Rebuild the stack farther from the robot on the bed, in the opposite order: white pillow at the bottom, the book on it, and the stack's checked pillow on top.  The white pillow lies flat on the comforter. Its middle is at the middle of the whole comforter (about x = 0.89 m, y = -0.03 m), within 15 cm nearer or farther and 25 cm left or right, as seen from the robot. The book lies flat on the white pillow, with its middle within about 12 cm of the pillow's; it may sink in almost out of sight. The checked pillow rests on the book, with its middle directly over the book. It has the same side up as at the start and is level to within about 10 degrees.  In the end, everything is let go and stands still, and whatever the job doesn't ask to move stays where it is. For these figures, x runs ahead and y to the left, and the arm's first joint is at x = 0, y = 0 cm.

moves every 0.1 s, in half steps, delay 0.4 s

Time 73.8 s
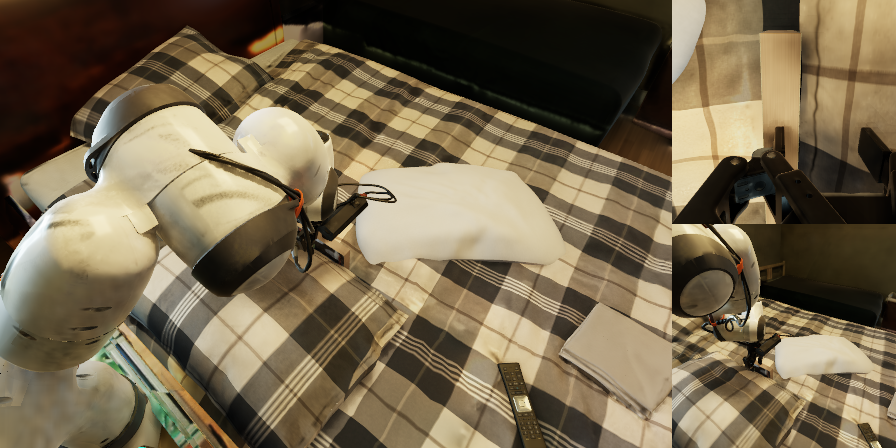C550 R489711403502600500436501423058e467570316

R505502509
hold
R496500497
R497498495
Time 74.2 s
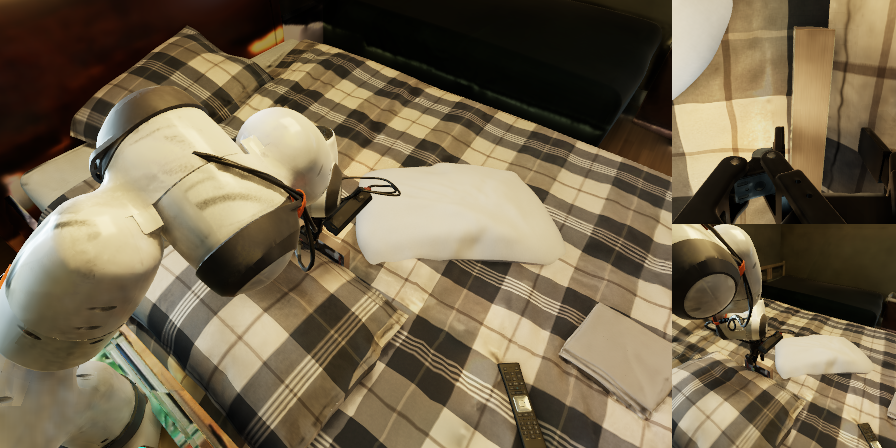C550 R493709408503600503437504422058e468571317

R497496495
R499496496
R499496496
R499496496
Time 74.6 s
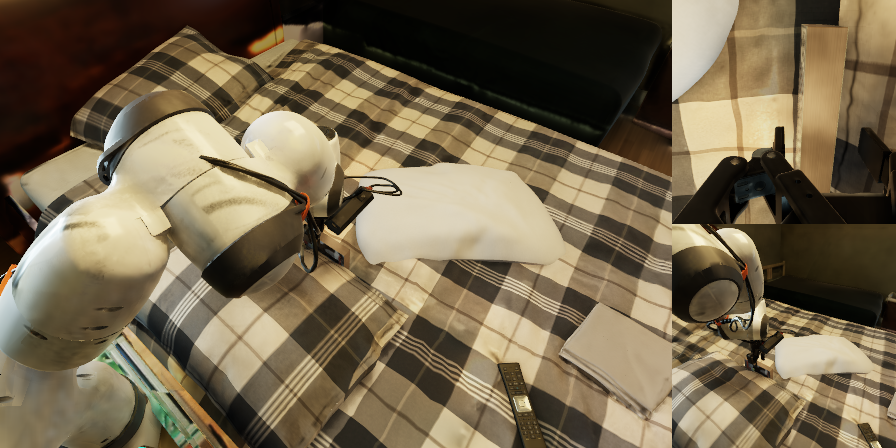C550 R493710409502600504437505422058e469572317

R499496496
R499496496
R499496496
R499496496
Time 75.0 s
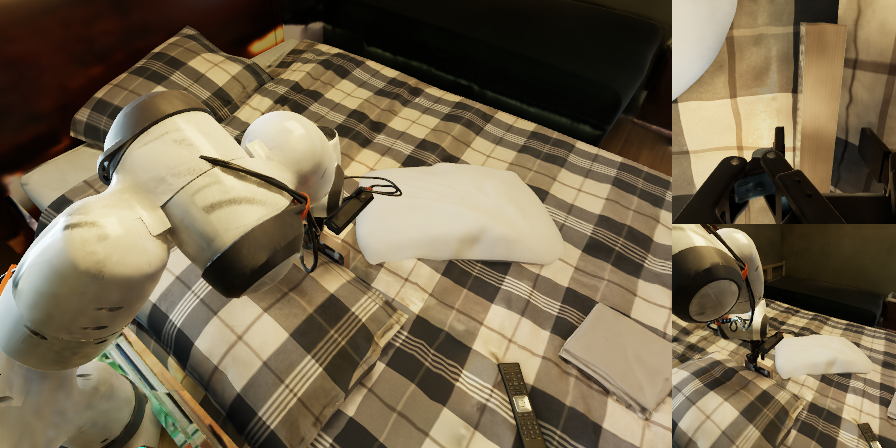C550 R493710409502600504437504422058e469572317

R501496496
R501496496
R501496496
R499498496
R499498496
R497500495
R499500496
R499500496
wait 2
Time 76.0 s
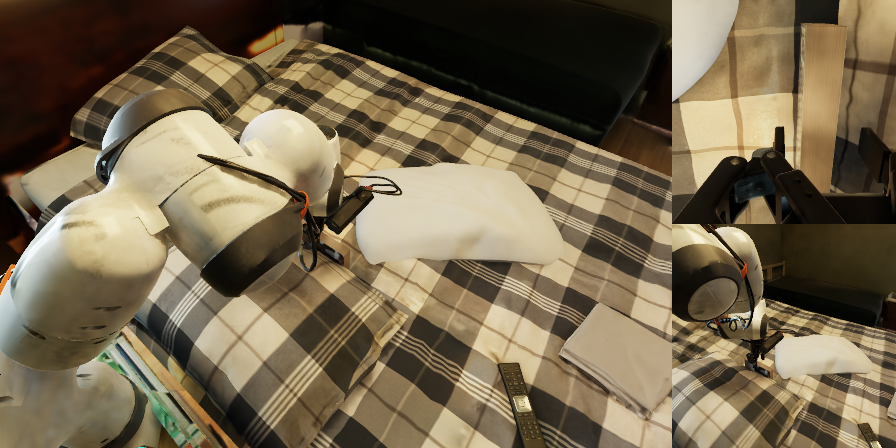C550 R493710409502600504437504422058e468572317

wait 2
R497520508
R492536513
R492538515
R493544519
R497546522
R503548523504506499500
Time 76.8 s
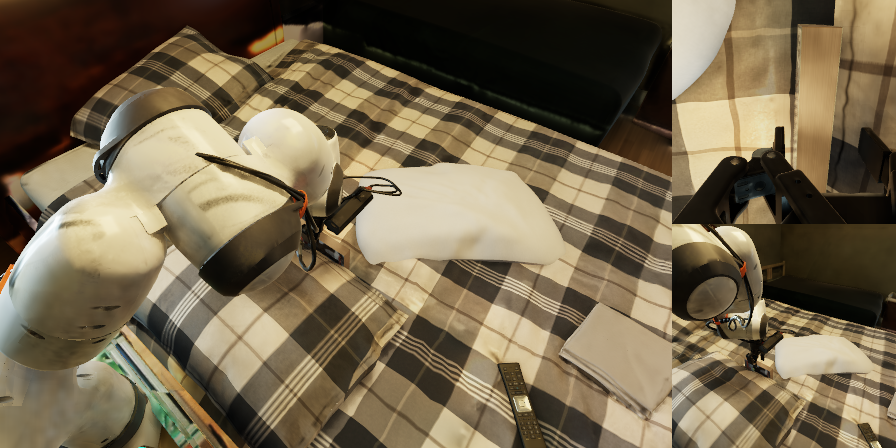C550 R493710408502600503437504422058e468572318

R506542527506506499500
R506540529508504499500
R504538529508504499500
R502542525508504501500
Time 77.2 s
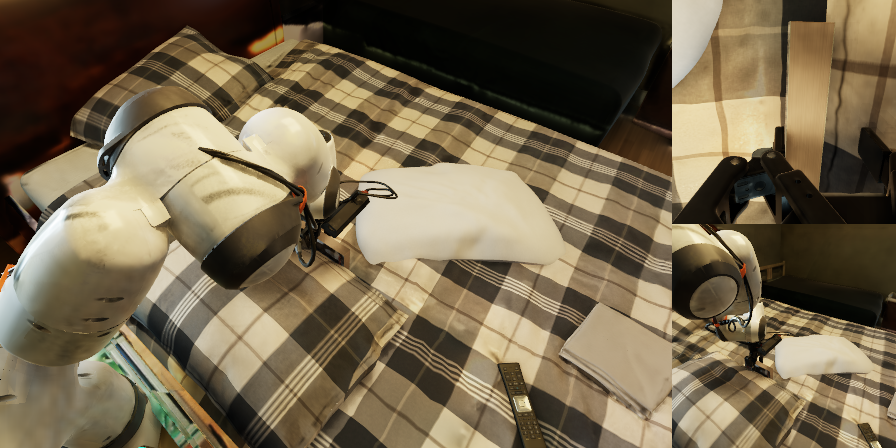C550 R491714407502600500438501421058e468573320

R500546524508504501500
R501548522508502501500
R499546522506502501500
R497544520506504501500
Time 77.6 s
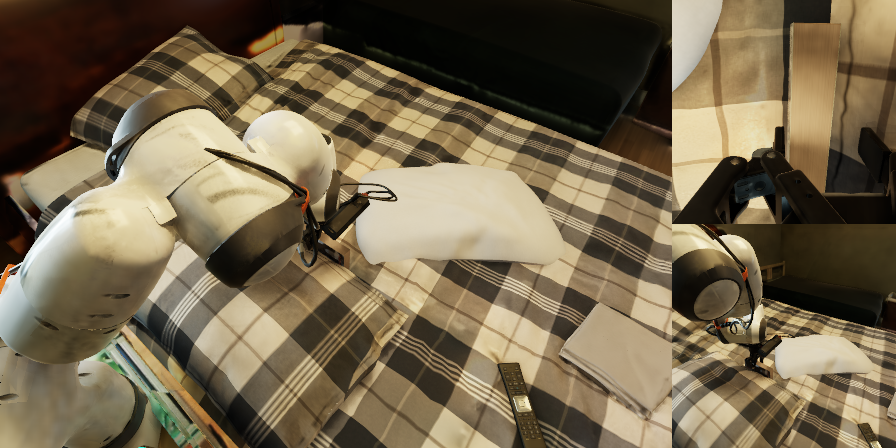C550 R491716408503600500438502422058e468574321

R495540519506504503500
R495538517506504503500
R495536517506502503500
R493536517506502503500
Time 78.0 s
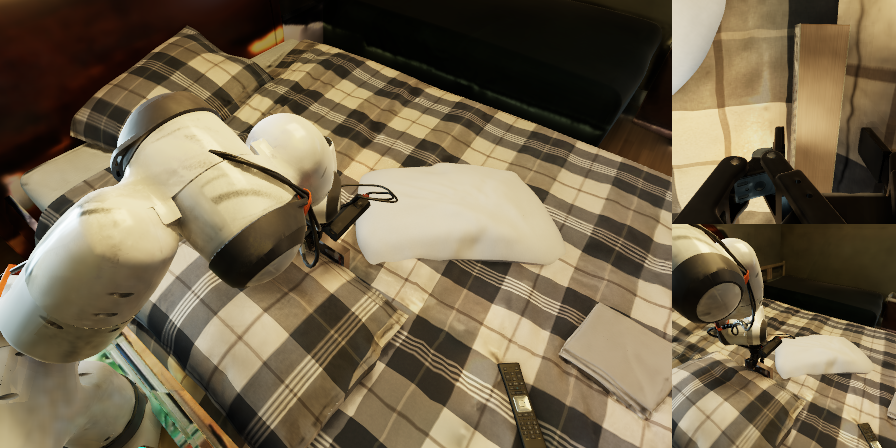C550 R492717408503600501438503422058e469575322

R492534515506502503500
R491530509
R489526504
R488522502
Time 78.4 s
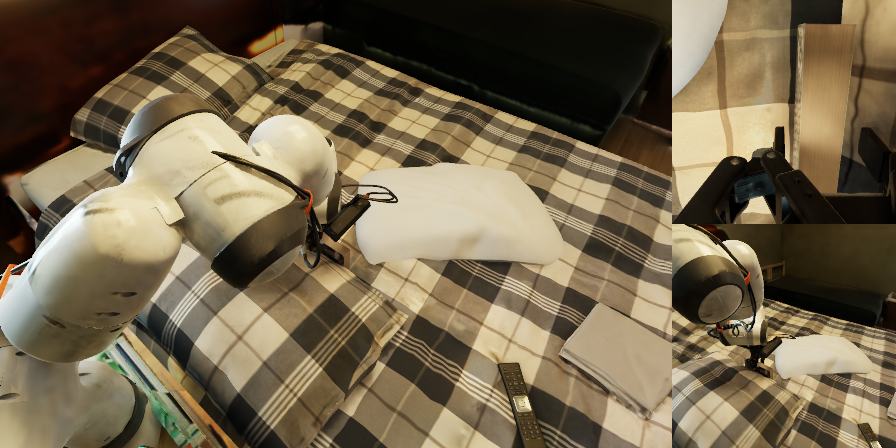C550 R493718409504600501437503422058e469576322

R488522502
R488522502
R488520502502502502460
R488520502502502502460
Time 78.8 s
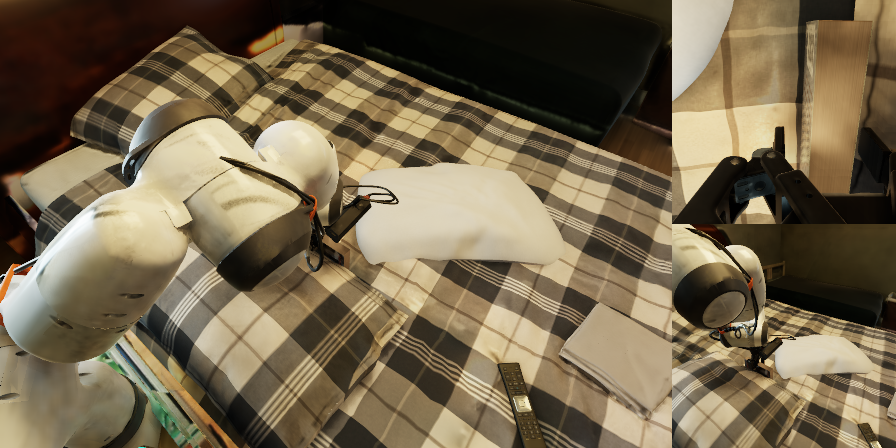C550 R493720410504600503437505422058e470578322

R488520500500502502460
R488518500500500502460
R492514501500500502464
R494508501502500502472
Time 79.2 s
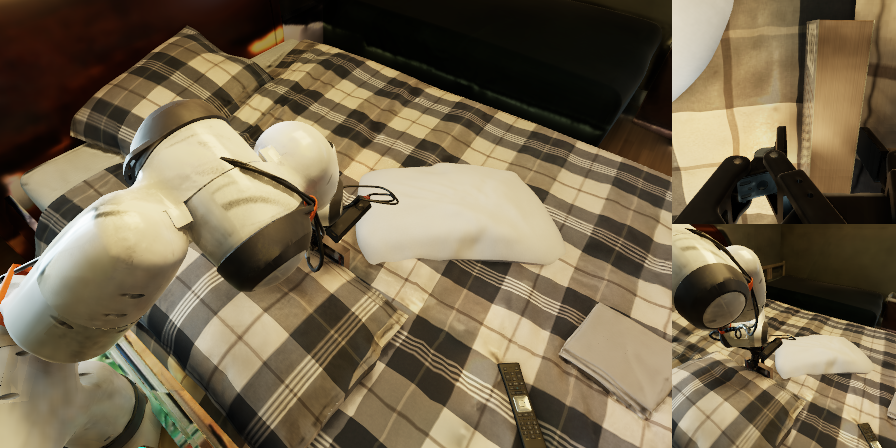C550 R493720411504600503437505423050e471578322

R494508501502500502473
R494508501502500502473
R494508501
R494506501
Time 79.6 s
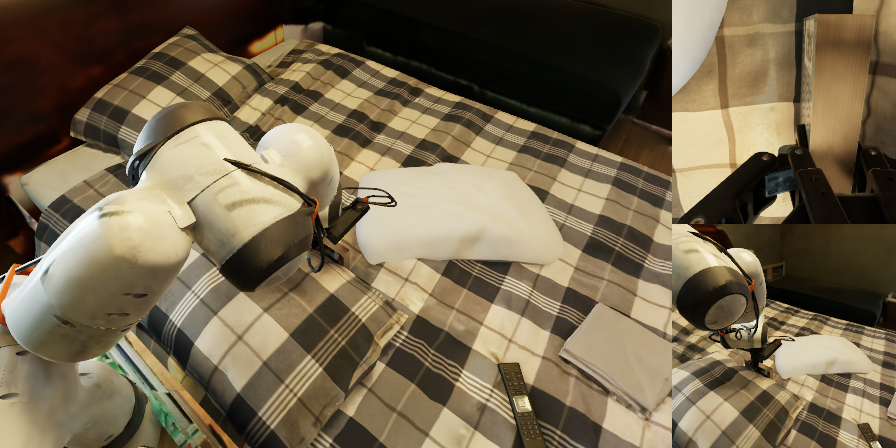C550 R492721410503600503437504423028e471579323

R494506501
R494506501
R494506501
R494506501
R494506501
R494506501
R494506501
R494506501
R494506501
R494506501
R495466503
R495424503
R499384504
R509348497
R538344492499502492490
R561356487503506482490
R577392488506512475490
R584424491510516471490
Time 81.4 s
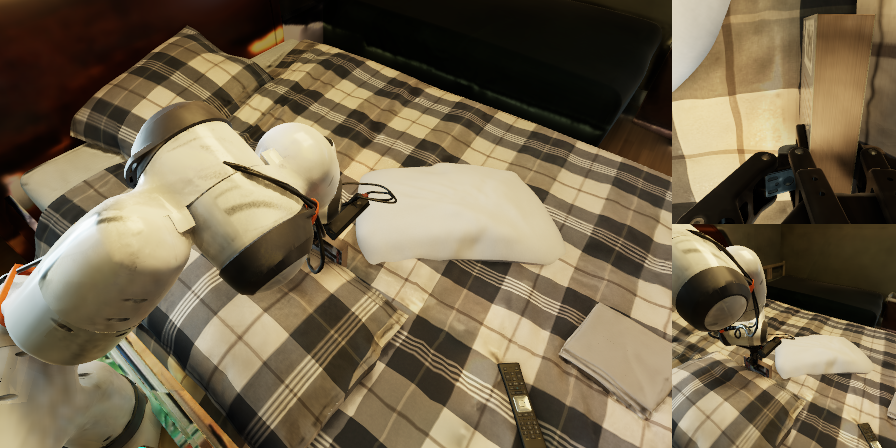C550 R491716414501600506435505424028e471577321

R574448495510516473490
R579462502512518472490
R583466511515520470490
R588464518515518468490
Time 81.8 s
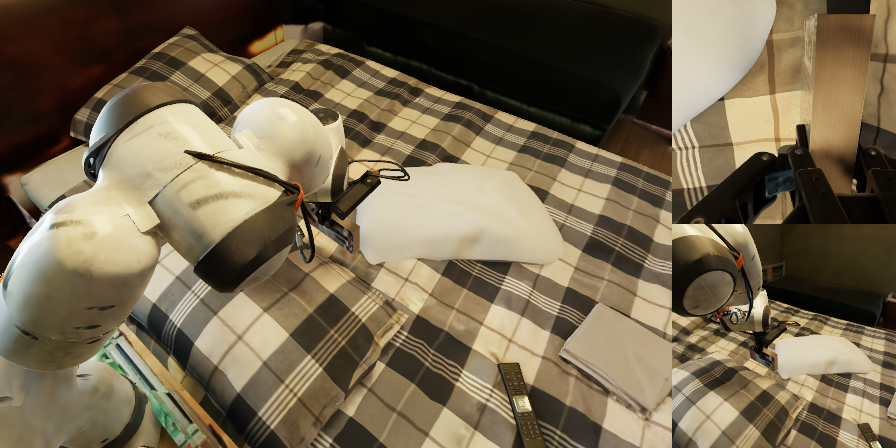C550 R500700416508599509433512427028e467570317

R598460523515520468490
R603456528517520466490
R599456529517520468490
R602460532517520468490
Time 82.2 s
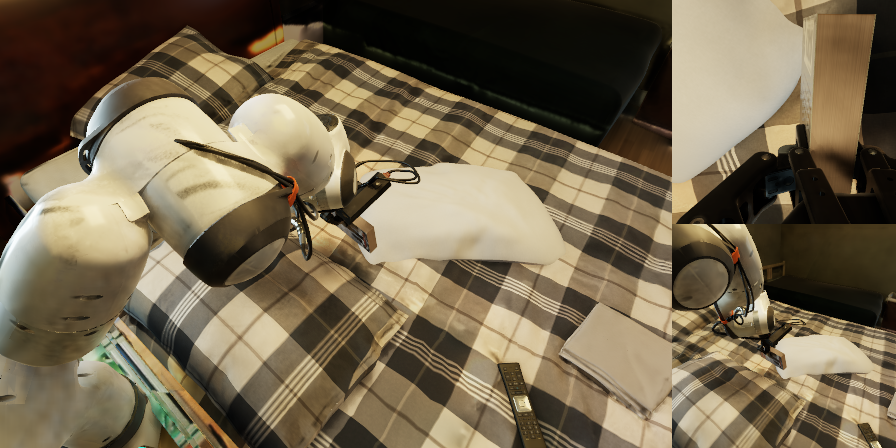C550 R511700416521597514428525435028e465569319

R604464536519520469490
R599470538518518472490
R603474538520520473490
R607474541521520471490
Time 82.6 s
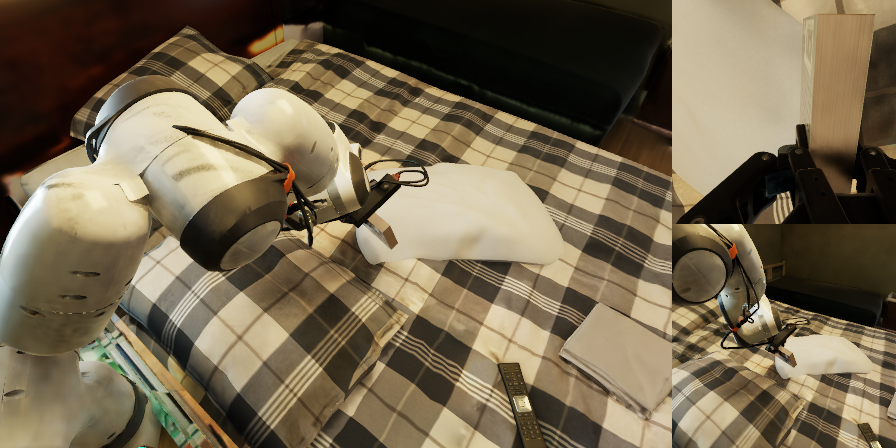C550 R524699418537591518427541445028e464571324

R605474540521518471490
R607474543521518471490
R609474543521520471490
R607474541521520471490
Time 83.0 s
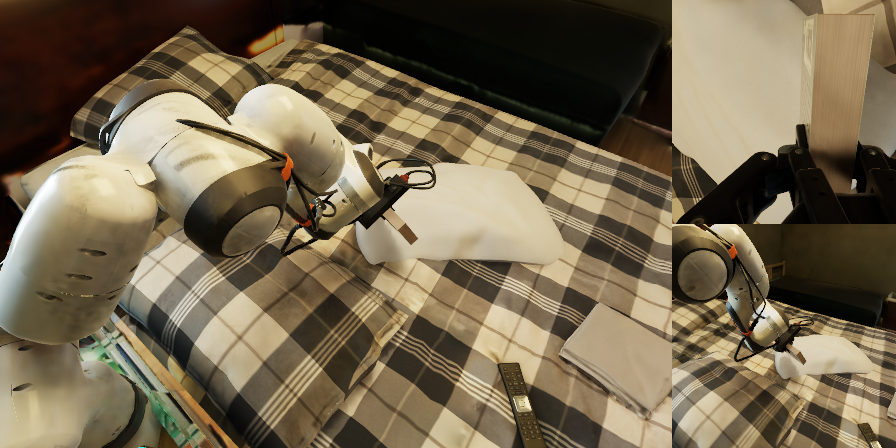C550 R537698421551584521429554455028e464574329

R611480539521522469490
R616484538522524465490
R604486536519522469490
R602498536517516470490
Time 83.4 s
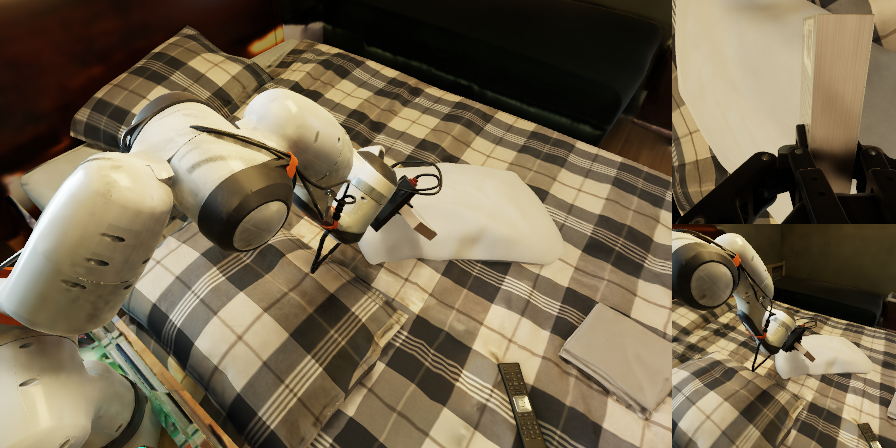C550 R550699424563575523433566467028e464581335

R602508536514512472490
R587502528510508477490
R581512525510506477490
R575512524507506479490
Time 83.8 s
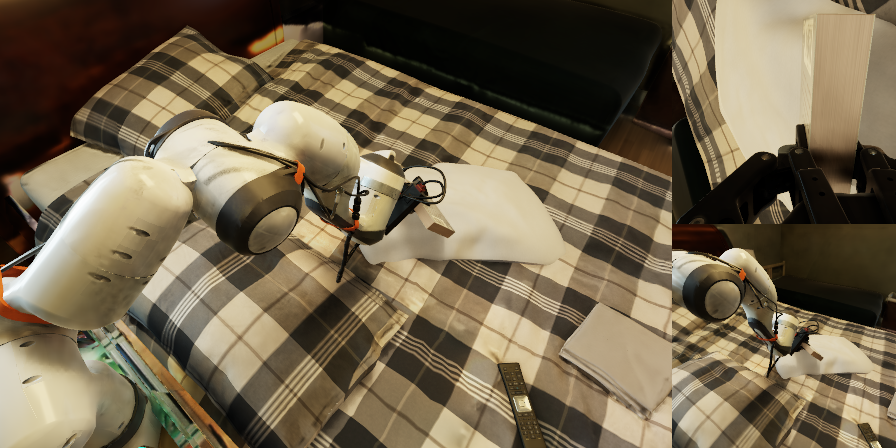C550 R562701428573564523440577479028e466590339

R573512523507506479490
R559498521507506483490
R556494519507506483490
R554488516507506483490
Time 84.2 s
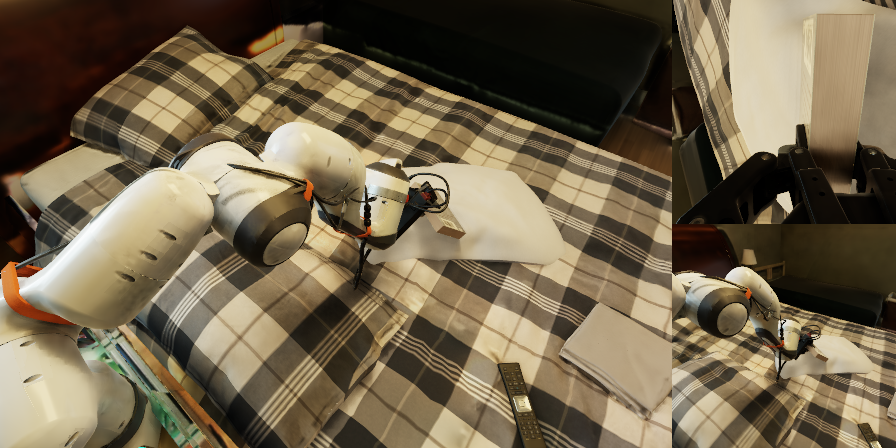C550 R570707430579557523446582482028e468601342

R553484512507506483490
R549486510506506485490
R546488505506506487490
R542492502506506489490
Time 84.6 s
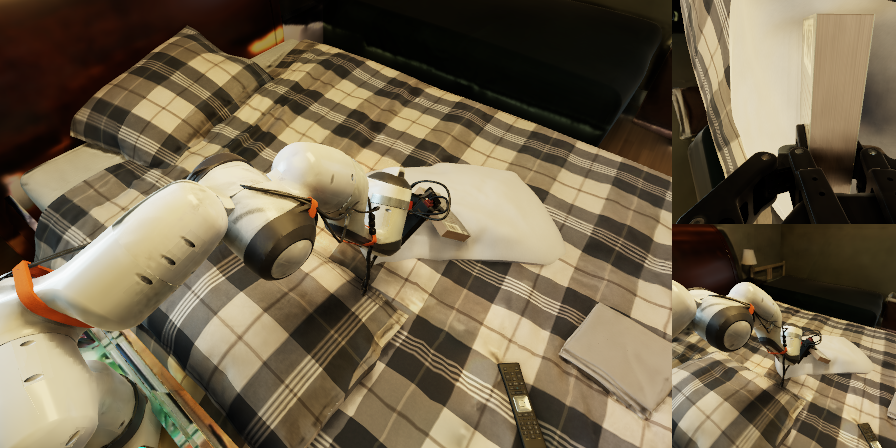C550 R575713432581553524449585483028e469611344

R540496500506506489490
R539500498505506491490
R535500495505508493490
R531498493505508493490
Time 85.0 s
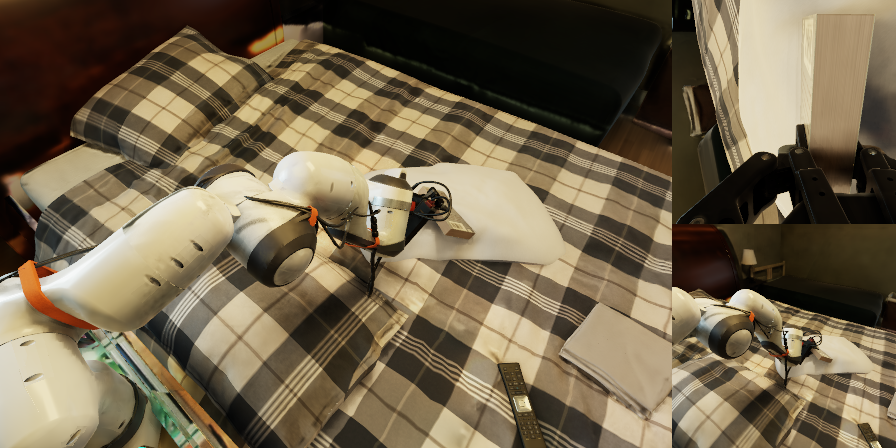C550 R578713434583549525453587484028e469617344

R528498490503508494490
R524496488503508496490
R522496487503508496490
R521496485503508496490
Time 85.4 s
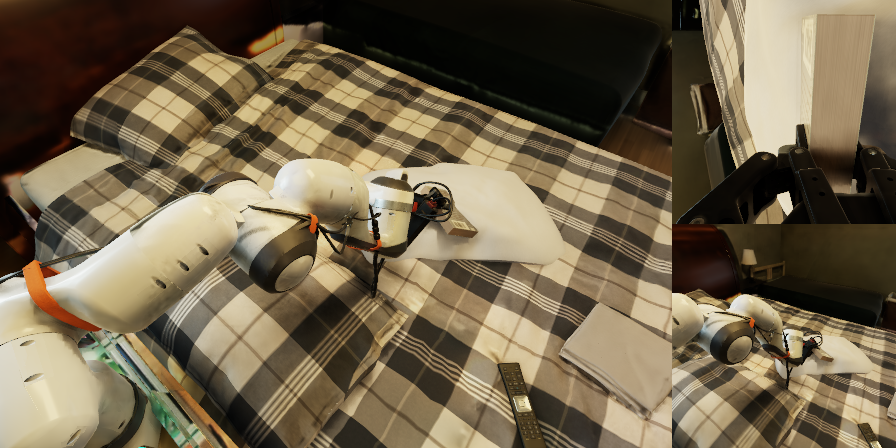C550 R580714436584547526455588485028e469621345

R521496485503508496490
R521496485503508496490
R521496485503508496490
R521502485503508496490
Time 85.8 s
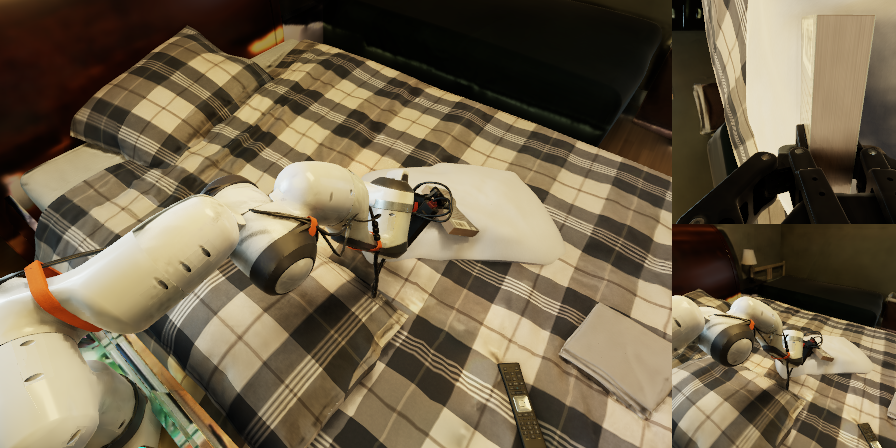C550 R581714436585546526456589486028e469622345

R521508485503508496490
R521514485503508496490
R519518485502508498490
R519518483502506498490
R517522482500506498490
R515528480500506498490
R515534480500508500490
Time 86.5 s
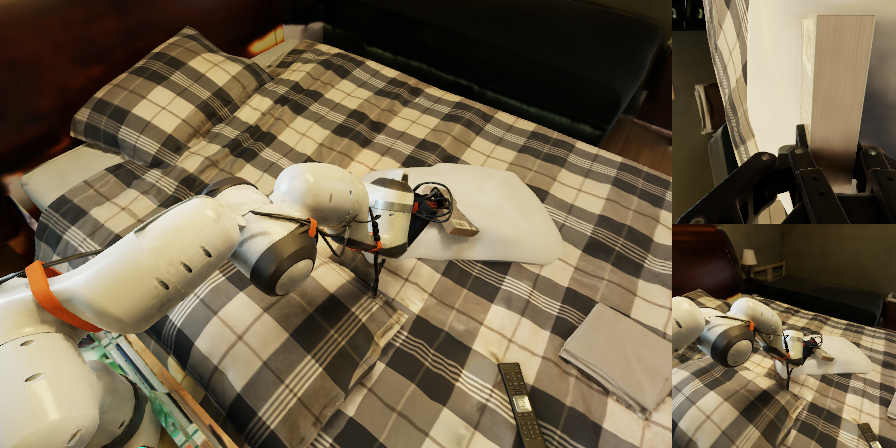C550 R581714436585546526457589486028e469623345

R500500500500500500490
R500500500
R498498498
R499500496
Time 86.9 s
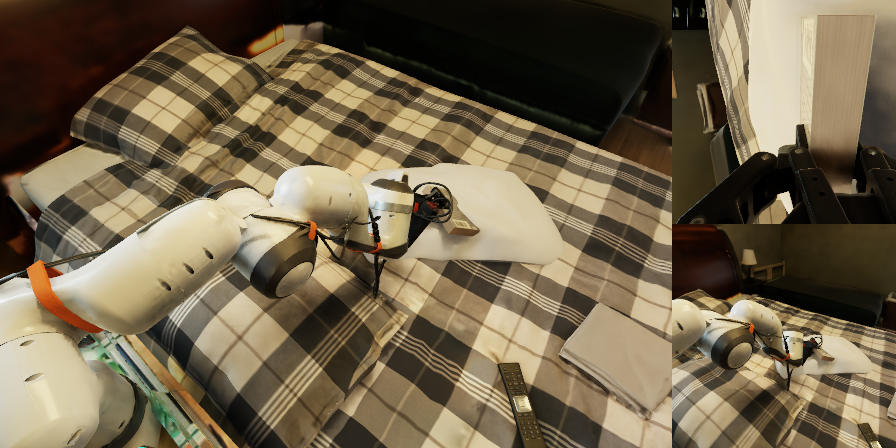C550 R582715437585545527458589486028e469625345

R499500496
R501498496
R501498496
R501496494500502502514
R501496494500502502511
R501494494500502502530
R503490494500502500523
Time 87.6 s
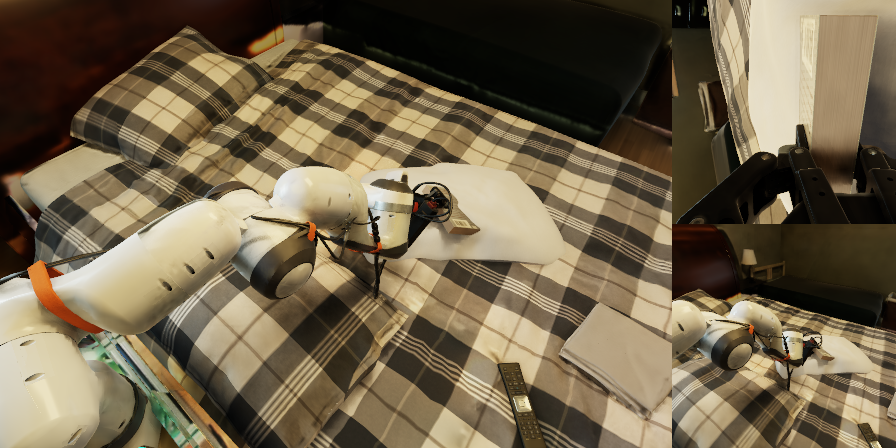C550 R582715438586544527458590486028e469626345

R486472488502502498517
R469456479502502498508
R450442470
R435430462
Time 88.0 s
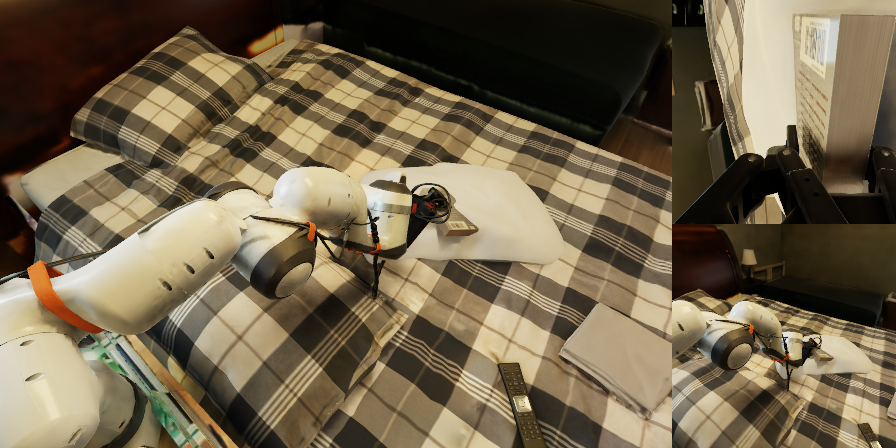C550 R580717438585545527457589485046e469625345

R426418456501508496500
R420412451499510494500
R436420454499510494500
R432422455499512492506
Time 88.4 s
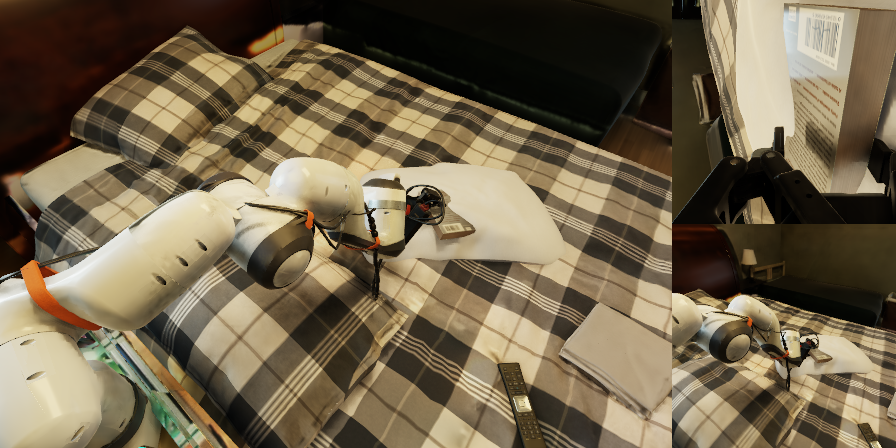C550 R575717438584546530457589485058e467619347

R430422457502514490506
R421422460502516488500
R437430464502514490500
R432426465502514490500
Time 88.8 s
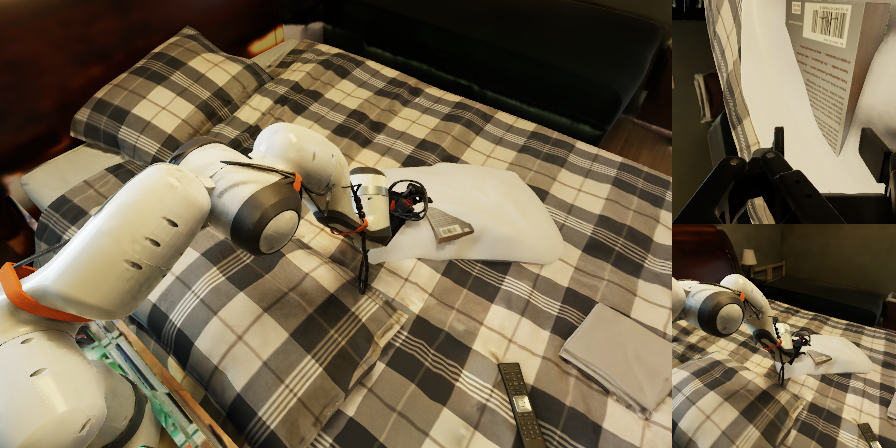C550 R564711436584546529457589485059e463604349

R431424463502516490500
R423420462502518488500
R438428466502516490500
R432428469503516490509
